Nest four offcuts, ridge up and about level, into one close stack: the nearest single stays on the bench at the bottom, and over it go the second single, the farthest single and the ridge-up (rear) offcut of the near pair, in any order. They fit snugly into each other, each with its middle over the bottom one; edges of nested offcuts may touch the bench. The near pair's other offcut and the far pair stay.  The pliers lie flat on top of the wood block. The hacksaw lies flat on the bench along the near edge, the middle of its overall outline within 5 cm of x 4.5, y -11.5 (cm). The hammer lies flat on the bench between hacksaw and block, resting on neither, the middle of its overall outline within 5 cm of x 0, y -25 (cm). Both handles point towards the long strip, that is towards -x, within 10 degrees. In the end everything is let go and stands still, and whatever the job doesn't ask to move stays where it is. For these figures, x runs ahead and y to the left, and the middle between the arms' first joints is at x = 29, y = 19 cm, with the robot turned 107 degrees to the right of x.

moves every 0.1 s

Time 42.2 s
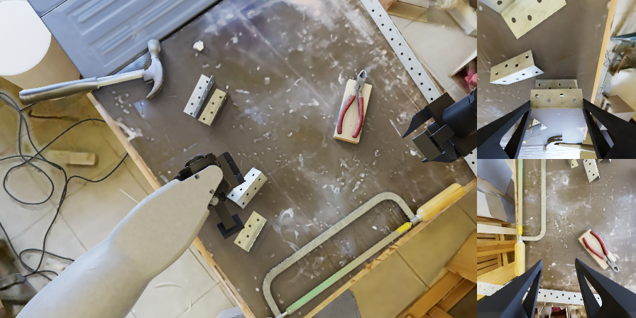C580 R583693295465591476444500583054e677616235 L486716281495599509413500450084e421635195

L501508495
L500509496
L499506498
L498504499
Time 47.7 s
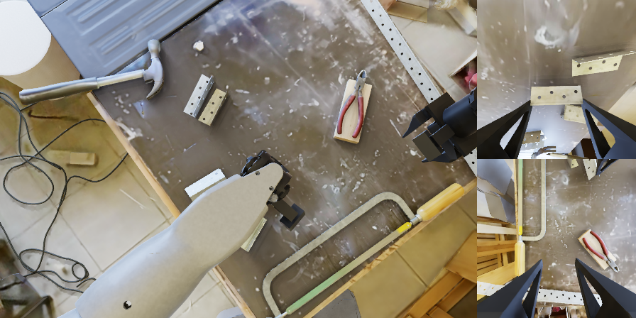C580 R583693295465591476444500583054e677616235 L507717280493600505433498426083e434644202

L478466504502513500500
L462479502501515500500
L458492500500513500500
L468498499500508501500
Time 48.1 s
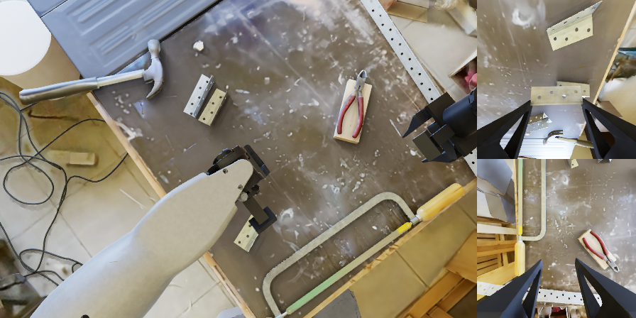C580 R583693295465591476444500583054e677616235 L497708281494600508421500439083e426637200

L476503497500507501500
L482505498500508500500
L485505498500508500500
L486504500500506500500
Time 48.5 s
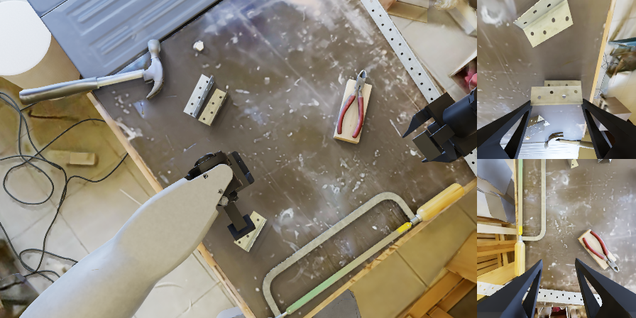C580 R583693295465591476444500583054e677616235 L489711280495600507414499449083e422635196

L486502501501505500500
L492504502
L496506501
L499508500
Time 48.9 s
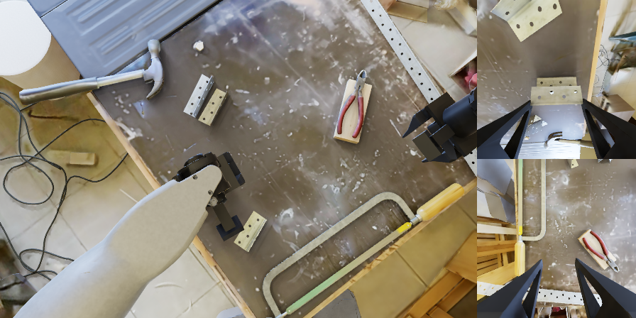C580 R583693295465591476444500583054e677616235 L485712280495600508413499451083e420634195

L500508500
L500509499
L501507499
L502503499
